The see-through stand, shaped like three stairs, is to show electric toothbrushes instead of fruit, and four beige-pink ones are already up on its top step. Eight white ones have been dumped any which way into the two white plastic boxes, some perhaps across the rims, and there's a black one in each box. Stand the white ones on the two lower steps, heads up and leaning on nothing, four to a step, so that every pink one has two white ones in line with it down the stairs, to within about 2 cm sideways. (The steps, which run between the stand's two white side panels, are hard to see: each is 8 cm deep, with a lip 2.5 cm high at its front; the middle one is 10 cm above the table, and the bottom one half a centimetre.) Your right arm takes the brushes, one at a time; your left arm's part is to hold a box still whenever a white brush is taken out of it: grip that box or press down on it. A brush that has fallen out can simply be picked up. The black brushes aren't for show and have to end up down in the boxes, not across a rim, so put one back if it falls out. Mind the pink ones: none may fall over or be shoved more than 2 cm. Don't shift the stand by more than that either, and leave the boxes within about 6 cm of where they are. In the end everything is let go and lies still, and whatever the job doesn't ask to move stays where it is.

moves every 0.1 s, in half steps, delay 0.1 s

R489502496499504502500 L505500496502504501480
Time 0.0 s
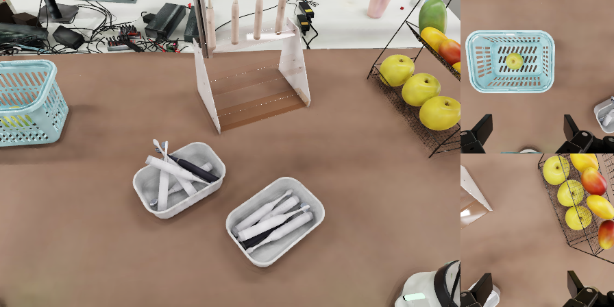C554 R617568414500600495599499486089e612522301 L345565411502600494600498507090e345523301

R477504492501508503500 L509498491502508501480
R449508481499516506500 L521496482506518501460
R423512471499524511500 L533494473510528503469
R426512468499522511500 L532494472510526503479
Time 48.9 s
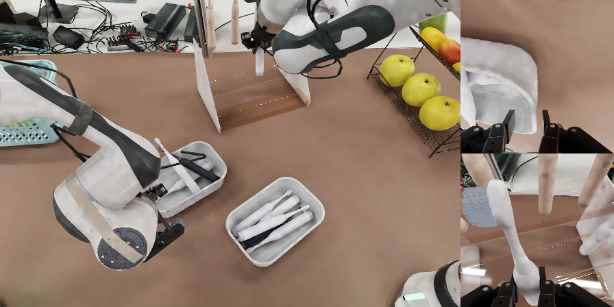C554 R520634445490584554599501517024e587535320 L441674342482574564420526447039e376533309

R526516551527496506490 L473454492497490489500
R523514549527496506490 L472456493497488489500
R517522551522496505490 L471454498496482482500
R507528552516496504490 L473456499494476474500
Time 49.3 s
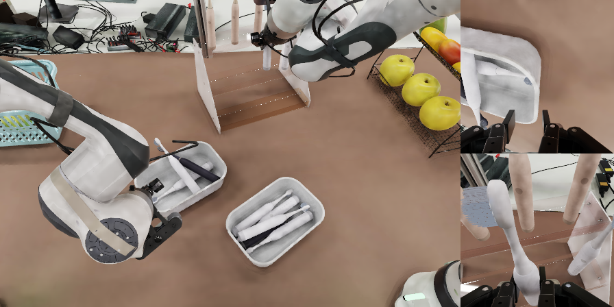C554 R527637453489577563598499518024e585538323 L440669341483577562423530443039e372528303

R495532545511496504490 L473460499493468467500
R488536537509496505490 L472462501494462462500
R483540523507496504490 L473464499492460461500
R482540513506496506490 L471466498492458461500
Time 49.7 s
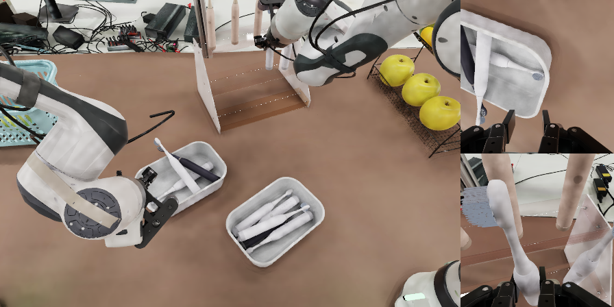C554 R529642460489574566598499518024e582543327 L440664341489583555438537431039e367523293

R484532505504496505490 L471468498492456461500
R486522501504496505490 L472470501493456464500
R487508499504496505490 L472474501490454465500
R489498499504496505490 L471476502490454465500
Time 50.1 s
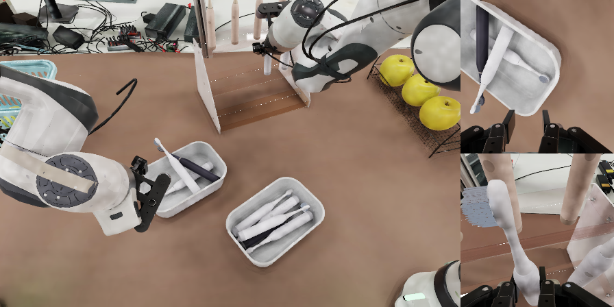C554 R528648461489574566598499518024e579547330 L440659340496588547460542419039e363520281

R489494496504496505490 L471478502487454465500
R490492494504496505490 L471480502485454469500
R490494494504496505490 L473482499484454471500
R490494494503496504490 L477484496482456471500
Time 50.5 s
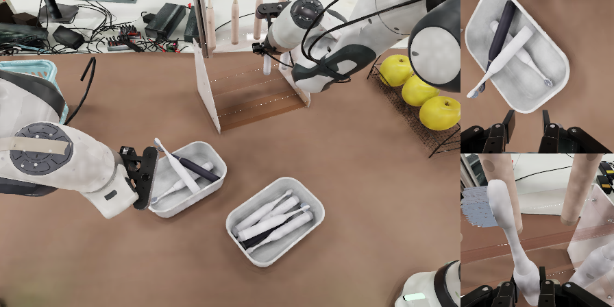C554 R528648462489573567598499518024e579547330 L440655341503592540488540409039e361519272

R494498494 L479488493481456473500
R497500494 L477490492479456472500
R498500495 L477494492478456474500
R503502495 L478496490475454475500
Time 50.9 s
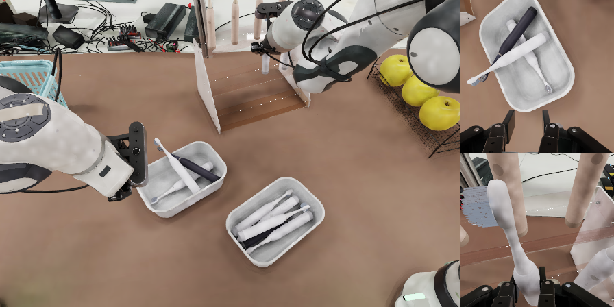C554 R527648462487573568598500519024e579547330 L439651342510594532514531406039e358518268

R503502495 L478500490474454476500
R505502496 L479500488473454478500
R503502495 L480504487472456480500
R502500497 L480504487470456481500
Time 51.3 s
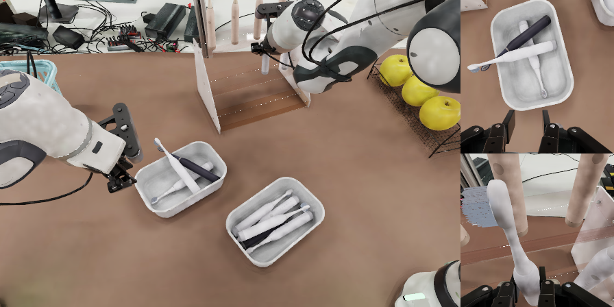C554 R527648461487573568598500520024e579547330 L439649342518596524538516409039e355518267

R502498497 L481506485468454484500
L479508484465454485500
L480508482464454487500
L484508480461456488500
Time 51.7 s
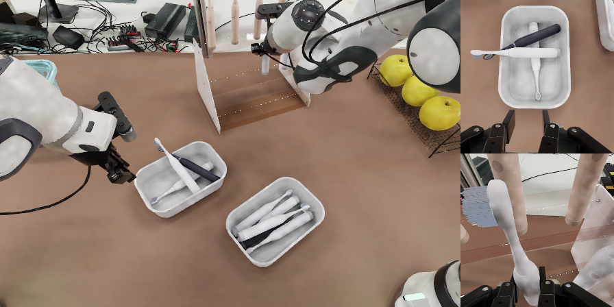C554 R527648461487573567598500520024e579547330 L437648343524596516558499419039e352518268

L488508480459456487500
L493508480458456488500
L495508481458456488500
L496510482456456489500
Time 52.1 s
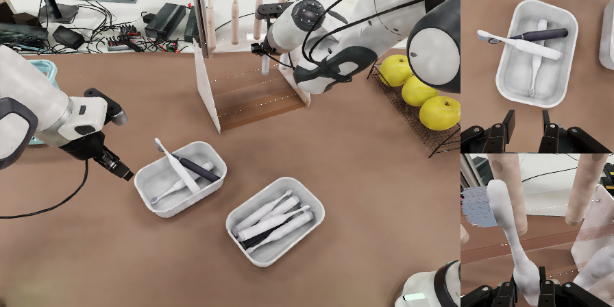C554 R527648461487573567598500520024e579547330 L436647343530595507573481435039e351518269

L499512481455454491500
L502514480452454492500
L504518481451454493500
L504522484450454495500
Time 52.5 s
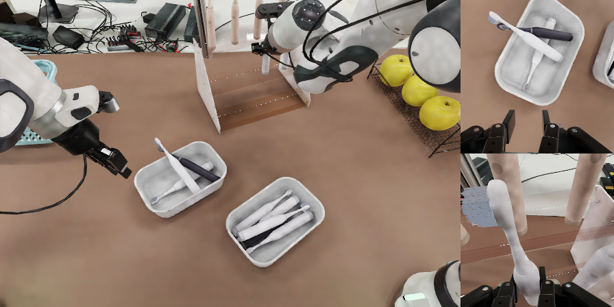C554 R527648461487573567598500519024e579547330 L434647342536593497583467456039e350518271

L505526487450454495500
L503528490449454497500
L503528490448456499500
L502528492447456500500
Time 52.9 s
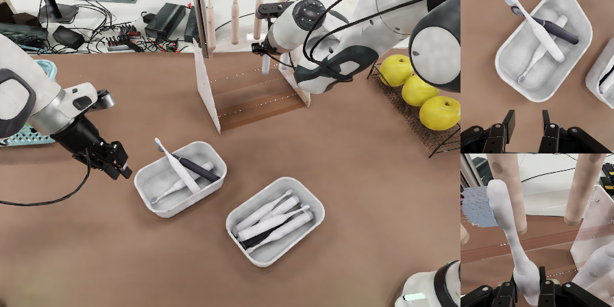C554 R527648461487573567598500519024e579547330 L434649341541590487589457482039e351518275

L504530493447456500500
L504532493447456500500
L505534491446458502500
L505536491445458504500
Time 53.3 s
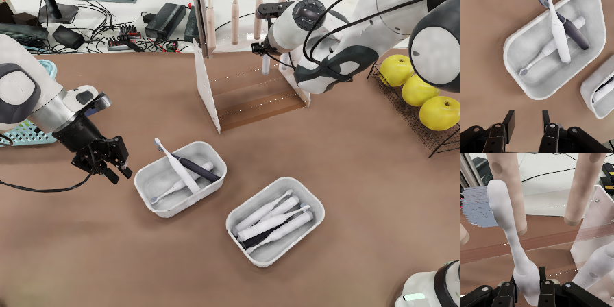C554 R527648461487573567598500519024e579547330 L434652341545586477589456509039e354518281

L507536492445462504500
L508534493450466504500
L508530493455470502500
L508528493459474504500
